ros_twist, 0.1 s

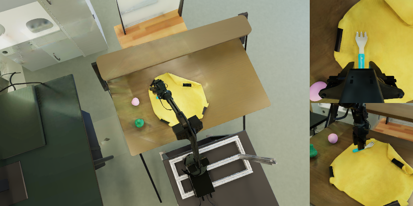R 396 42 33, 1 1 -100, -56 -83 -1, 32. Camera 160 145 1060, 18 -6 -98, -33 -94 0

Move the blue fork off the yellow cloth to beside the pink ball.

twist: {linear: {x: 0.002, y: 0.006, z: -0.046}, angular: {x: -0.01, y: -0.02, z: 0.00}}
gripper: {position: 0.029}
